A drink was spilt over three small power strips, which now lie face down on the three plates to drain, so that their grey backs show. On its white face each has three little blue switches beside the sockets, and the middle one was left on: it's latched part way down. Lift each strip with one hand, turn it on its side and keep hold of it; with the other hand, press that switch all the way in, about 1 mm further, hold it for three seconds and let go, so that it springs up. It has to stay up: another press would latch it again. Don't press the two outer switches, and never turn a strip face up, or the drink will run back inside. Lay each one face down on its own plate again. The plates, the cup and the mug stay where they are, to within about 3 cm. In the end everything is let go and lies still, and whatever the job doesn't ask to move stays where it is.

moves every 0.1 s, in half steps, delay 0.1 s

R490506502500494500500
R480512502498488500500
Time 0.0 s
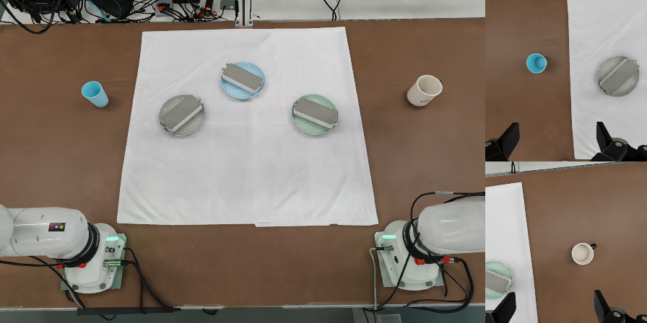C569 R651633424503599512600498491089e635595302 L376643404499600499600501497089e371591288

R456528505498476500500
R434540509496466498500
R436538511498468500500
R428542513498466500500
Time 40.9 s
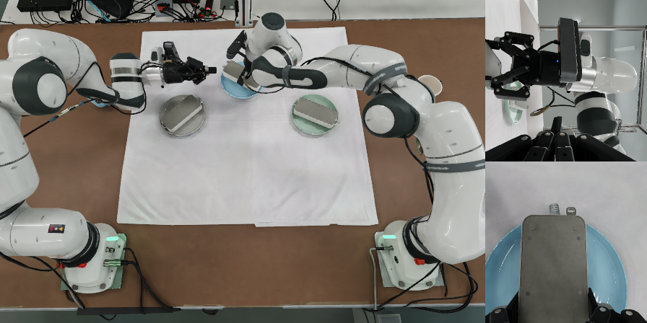C569 R496751442475595516551499586071e593657349 L471710421600492501492400499001e375627344

R488524512502494500490
R490518512502494500490
R490512510504494500490
R490506510504494500490
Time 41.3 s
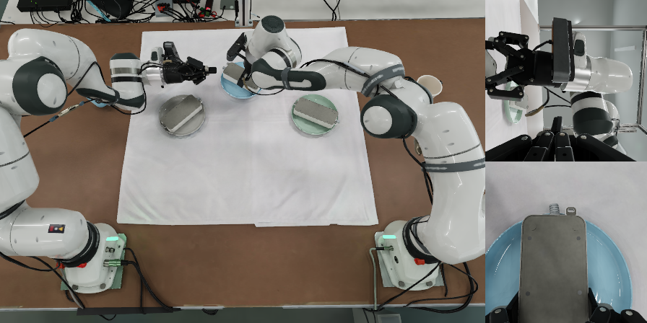C569 R496754442475595516551499586071e592659349 L471710421600492501492400499001e375627344

R492504508504494500490
R494504506502494500490
R494504506502494500490
R494504504502494500490
R494504504502494500490
R494504504502494500490
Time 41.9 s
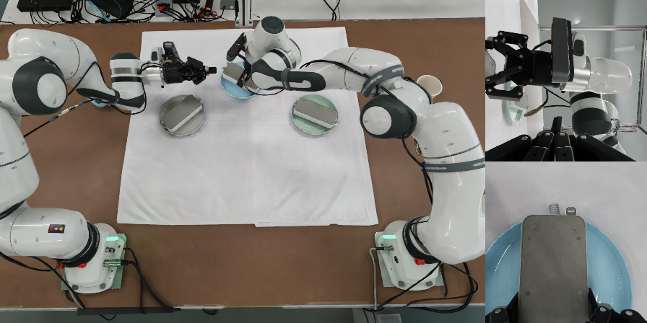C569 R496754443474595517551499586071e592659349 L471710421600492501492400499001e375627344

R494504504
R494504504
R496502506
R496500506
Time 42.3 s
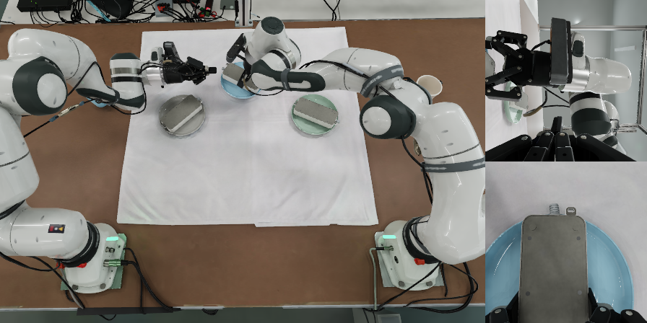C569 R495754443474595517549498587071e592659349 L471710421600492501492400499001e375627344

R496500504
hold
hold
hold
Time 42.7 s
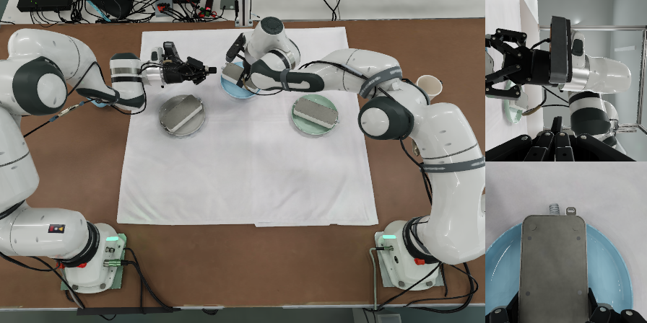C569 R495754443474595517549497587071e592660349 L471710421600492501492400499001e375627344

hold
hold
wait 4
R502498498498500500518
R502498498498500500518
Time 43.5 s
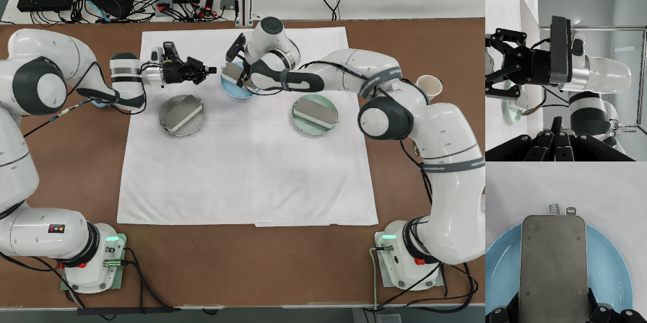C569 R495755443474595517549498587071e592661349 L471710421600492501492400499001e375627344

R502496498498500500518
R500496498498500500512
R500484494
R500472492
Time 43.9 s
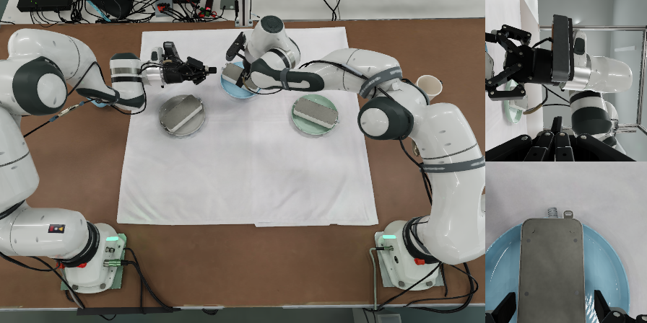C569 R495754444474595518549497587088e592660349 L471710421600492501492400499001e375627344

R502434492
R504396488
R520378476492498492500
R537374465488496486500
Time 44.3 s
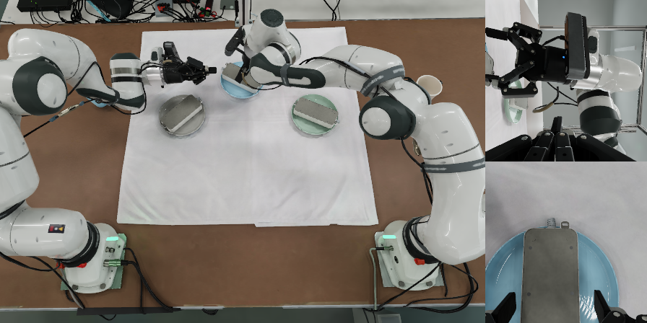C569 R494746445474595519549496587088e592657348 L471710421600492501492400499001e375627344

R561406451482496478500
R579440441478494474500
R579474443478494474500
R585496441480494478500
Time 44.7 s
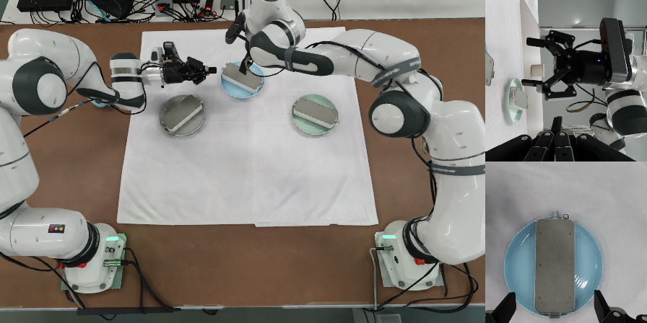C569 R502730440485598512547496588088e593648346 L471710421600492501492400499001e375627344

R589506441482496480500
R599508437484496480500
R581504445488496486500
R587500441490496490500
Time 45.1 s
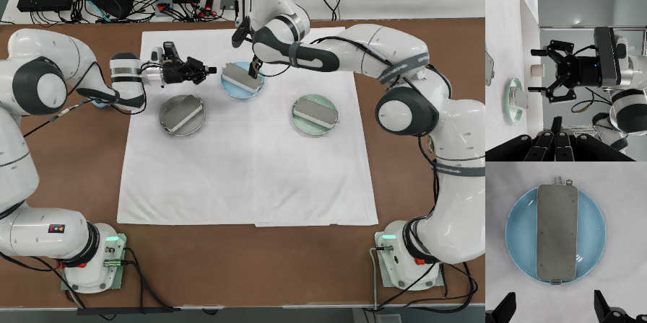C569 R511730435495600505545498589088e595643345 L471710421600492501492400499001e375627344

R591496435492498492500
R601498427494498494500
R583498437496498496500
R587498431
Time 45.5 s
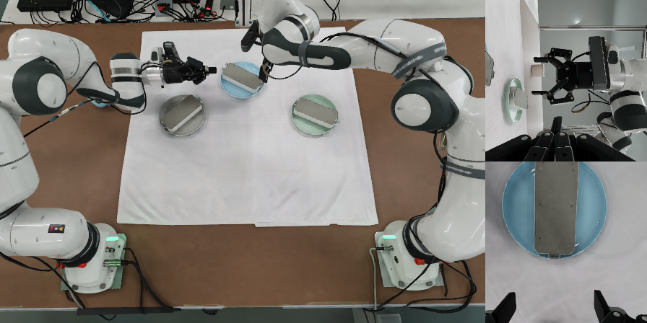C569 R521730431499600502545498590088e601635344 L471710421600492501492400499001e375627344

R589498427
R597500421
R581500431
R587498429
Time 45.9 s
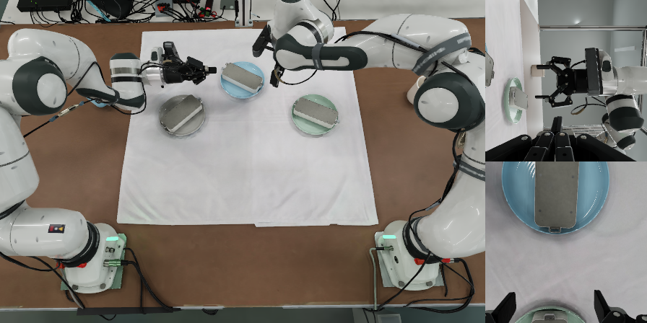C569 R531730425500600501544499590088e608625341 L471709421600492501492400499001e375627344

R589498427
R597498421
R581498433
R587496431
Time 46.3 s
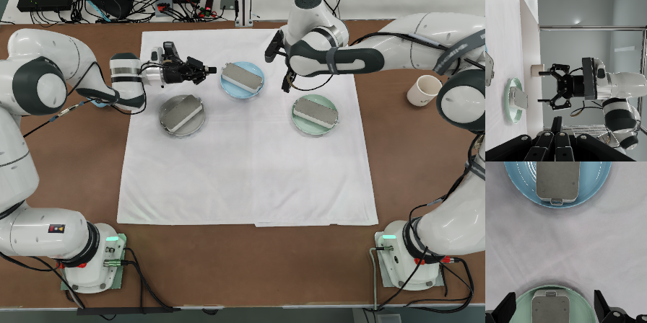C569 R541730419500600501544499590088e614617336 L471709421600492501492400499001e375627344

R589496427
R591498425
R581498433
R575498439
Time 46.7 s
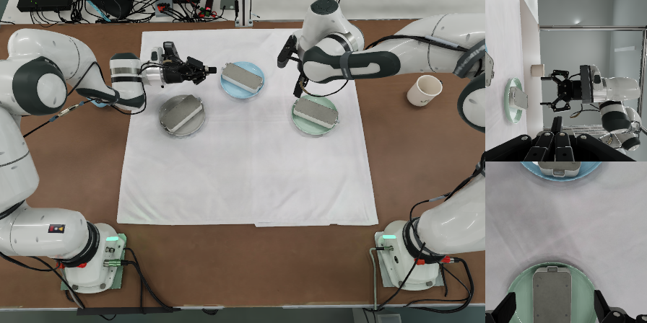C569 R551730413500600500544500590088e618611330 L471709421600492501492400499001e375627344

R565498443
R559498447
R553498451
R549498455
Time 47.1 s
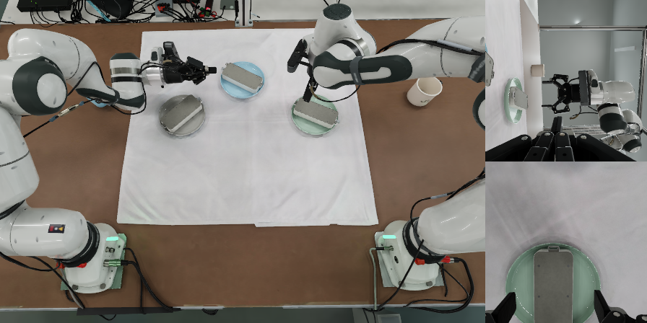C569 R558730409500600500544500590088e621607325 L471709421600492501492400499001e375627344

R543498459
R535498465
R532500466
R532500466
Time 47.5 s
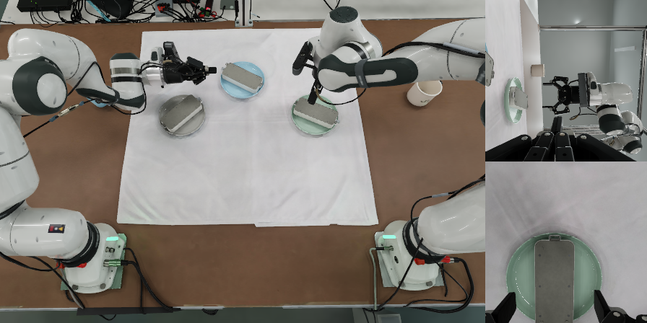C569 R561730407500600500544499590088e622605322 L471710421600492501492400499001e375627344

R534500467
R534498467
R530498468
R524498470
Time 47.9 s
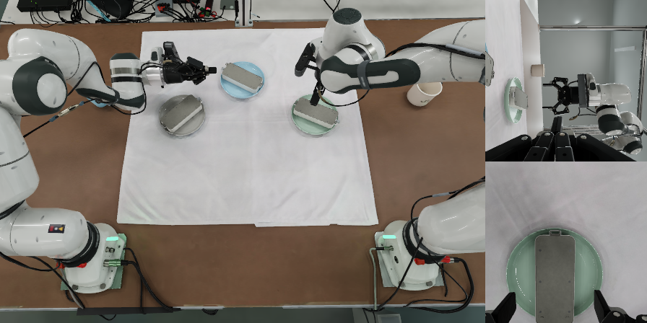C569 R563730406500600500543500590088e623604321 L471710421600492501492400499001e375627344

R520498472
R518498474
R518498476
R520498476
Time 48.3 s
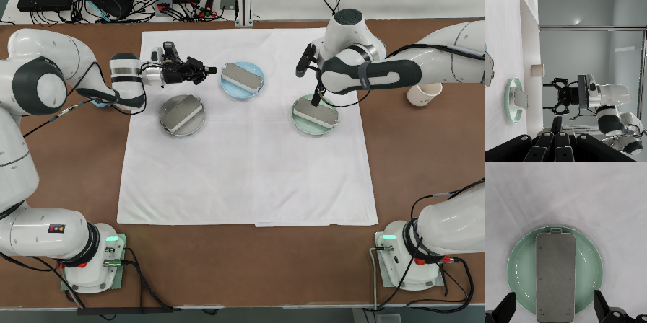C569 R564730405500600500543500590088e623603320 L471710421600492501492400499001e375627344

R520500478
R518502478
R510504484
R502504492
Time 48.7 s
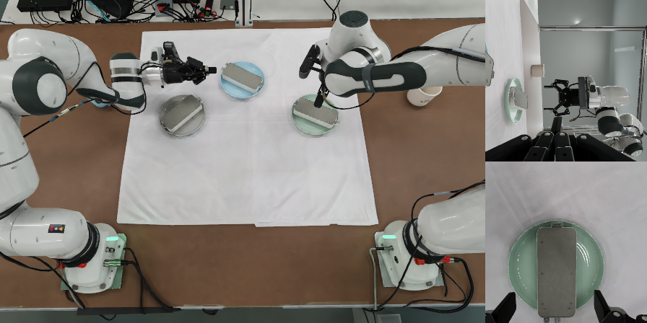C569 R566729403500600501544499590088e624602318 L471710421600492501492400499001e375627344

R498502498
R496502504
R496502506
R496502506
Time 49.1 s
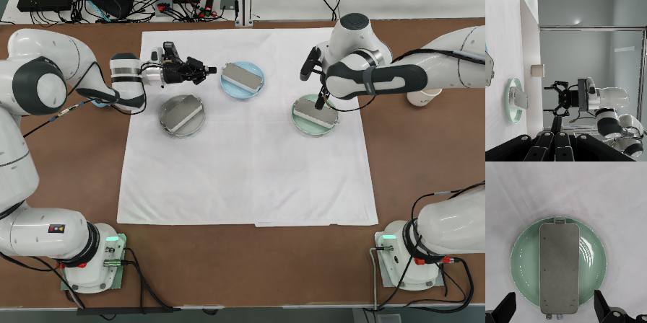C569 R567729402500600501544499590088e624601316 L471709421600492501492400499001e375627344

R496502506
R496502506
R496502506
R496502506
R496502506
R496502504
R496504504
R498504502
R498504502
R498504500
R498504500
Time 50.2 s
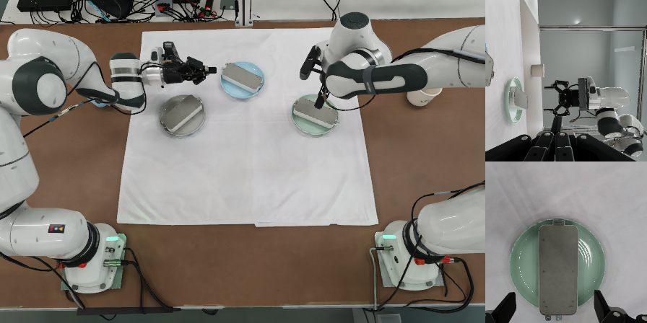C569 R566729402500600501544499590088e624601317 L471709421600492501492400499001e375627344

R494514506498502500500
R490524510498504500500
R490552510
R494576508
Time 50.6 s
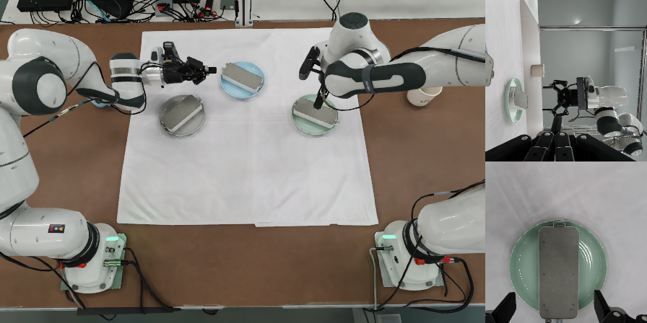C569 R566731402499600500544500590088e624603319 L471709421600492501492400499001e375627344

R496590508
R500570508504502496500
R500560508506502494500
R502548510506502494500
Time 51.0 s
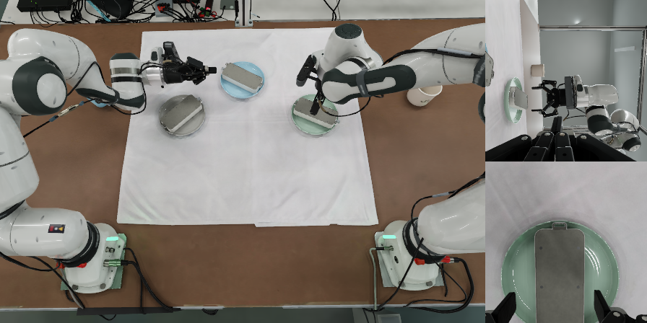C569 R565742402497600497545504589088e623607326 L471709421600492501492400499001e375627344

R502530510508502494500
R502522510508502494500
R502516510508502494500
R504514510508500494500
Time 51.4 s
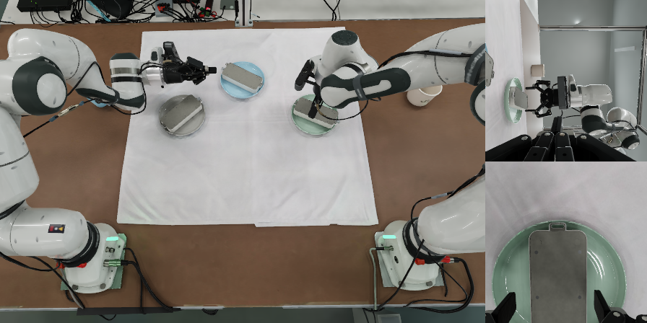C569 R565748402498600497546504589088e623609329 L471709421600492501492400499001e375627344

R504516510508500494500
R504518508508500494500
R504518508508500494500
R502520508506500496500
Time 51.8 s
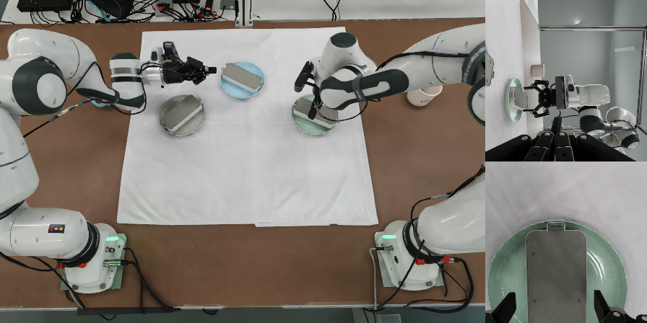C569 R565750403498600498545503589088e623610330 L471709421600492501492400499001e375627344

R502520508506502496500
R504520506506502496500
R504520506508500494500
R504518504508500494500
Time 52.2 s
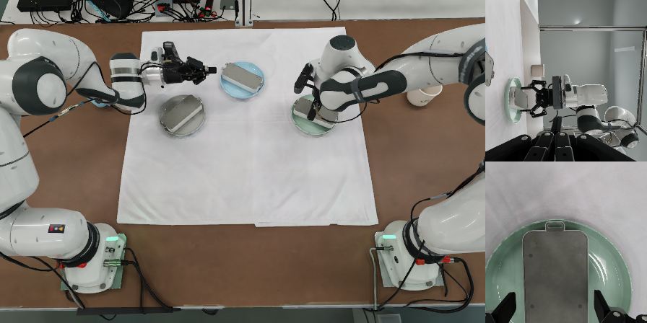C569 R565753402498600497546504589088e622611332 L471709421600492501492400499001e375627344

R504518502508500494500
R504512502508500494500
R504508504508500496500
R504504504508500496500
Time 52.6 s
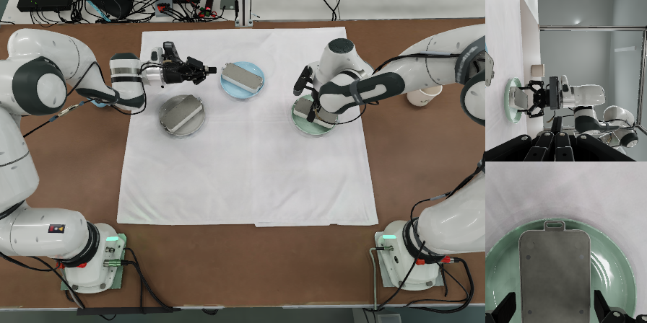C569 R565755402498600497545503589088e622613333 L471709421600492501492400499001e375627344

R506502504508500496500
R506500504506500494500
R506500502506500494500
R504500500506500496500
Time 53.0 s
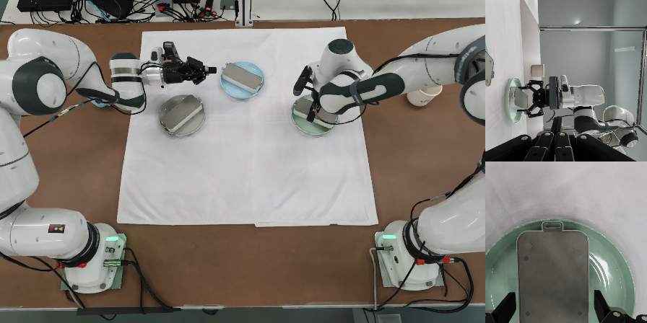C569 R565755403499600499545502589088e622613333 L471709421600492501492400499001e375627344

hold
R502500498
R506500496
R506498496
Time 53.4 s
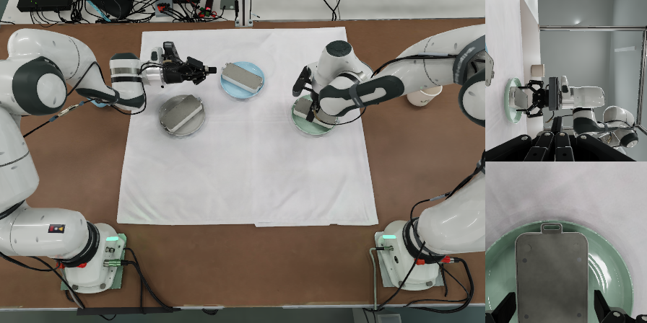C569 R565756403500600501545500589088e621613333 L471709421600492501492400499001e375627344

R504496496
R504496498
R502494498
R502494498
R502494498500500500460 L500500500500500502500
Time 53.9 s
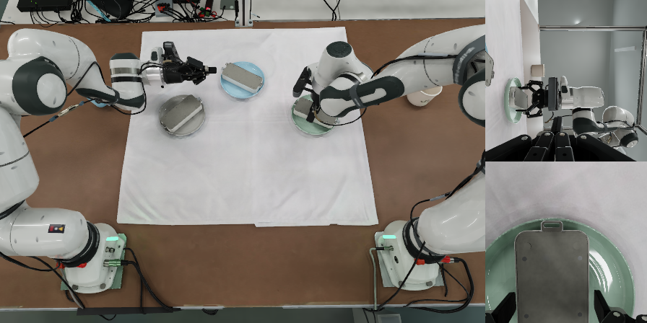C569 R565756403500600501545500589088e621613333 L471709421600492501492400499001e375627344

R502494498500500500460 L500502500500498506500
R502494498500500500460 L500502500500498512500
R502492498500500500460 L502500498498496514500
R502492498500500500460 L502498496498498512500
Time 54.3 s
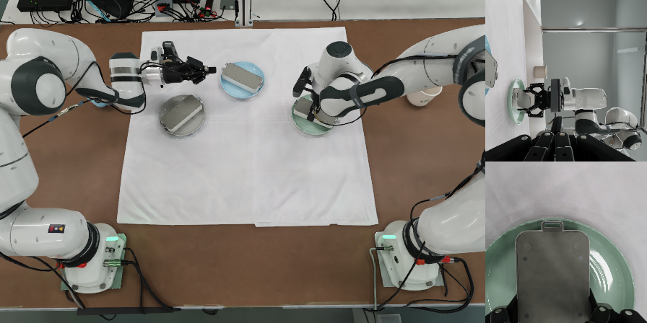C569 R565756403500600501545500589071e621613333 L471710422600495503495400499001e375626343

R502492498500500500460 L504496494498500510500
R502476498 L504498494498500506500
R500460500 L504502496
R498432500498502502490 L504504496
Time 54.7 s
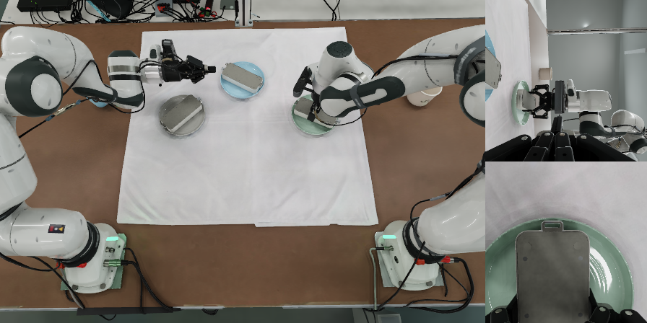C569 R565755403500600501545499589071e622612332 L470709422600499504499400498001e375623342

R496410496496504504490 L504504496
R496414492494504504490 L504502498
R484410494490506512490
R472412494486508520490
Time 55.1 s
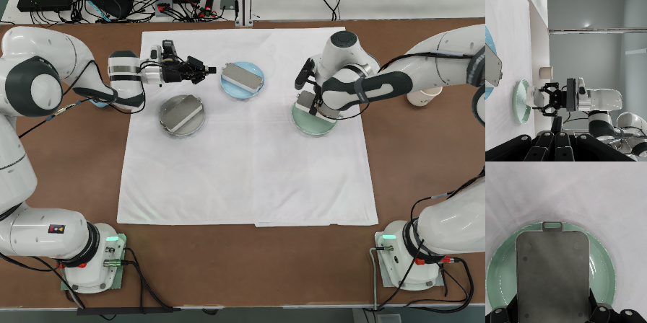C569 R566744404500600502548498588071e623608327 L471710421600499504500400499001e375623341

R468426496484508522490
R454430503482510528490
R436430511480514532490
R428436517480514532490
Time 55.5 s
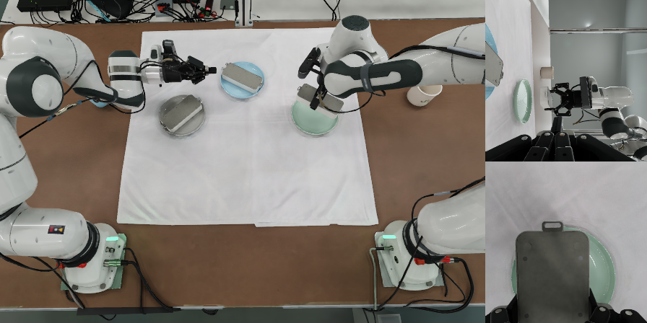C569 R563734403491600497553507585071e625604322 L471710421600500504500400499001e376623341

R414436521480514534490
R404440525479514536490
R396444524479514538490
R388452528477514540490
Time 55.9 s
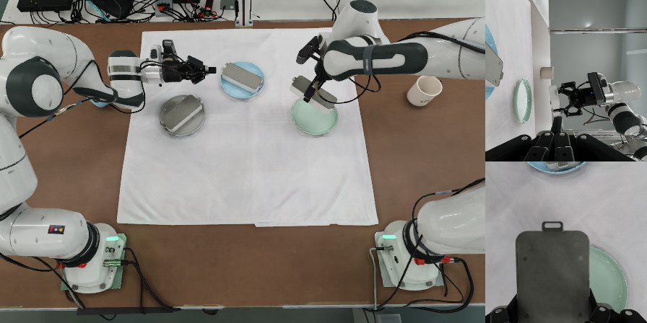C569 R554725404479597492559519579071e625604321 L471710421600500504500400499001e376622341

R382458532475516544490
R385466534475514542490
R381470538475516544490
R377472540473518546490
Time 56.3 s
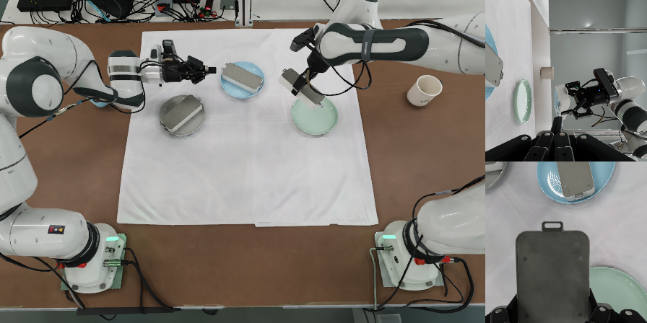C569 R542718406465593488561532572071e626606324 L471710421600500504500400499001e376622341

R385474538475518544490
R383478540475520546490
R379480542473522548490
R393482540477520544490
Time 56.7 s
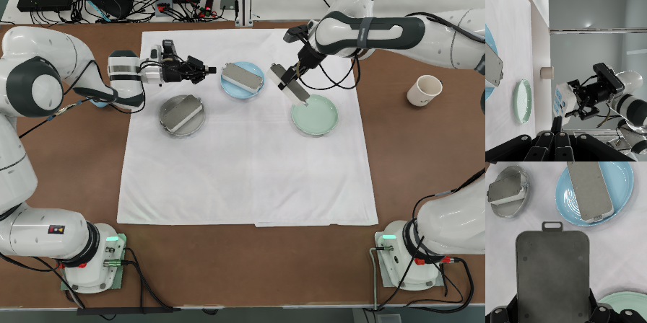C569 R529716408451585484560547564071e626610331 L471710421600500504500400499001e376622341

R389484542475522546490
R385486544473526550490
R405486541477522542490
R405486543475522546490
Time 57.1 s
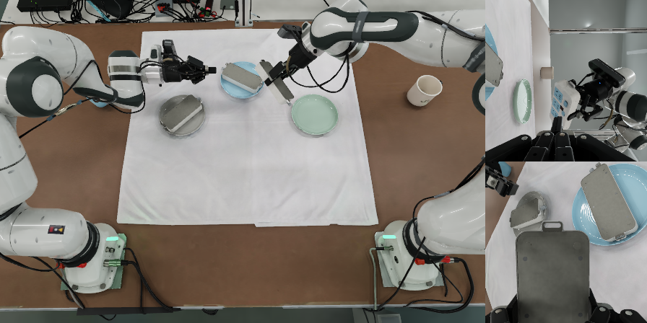C569 R517715410437575482558561554071e626616337 L471710421600500504500400499001e376622341

R403484545475524550490
R399482547473528556490
R399482549471530560490
R405484549471530562490
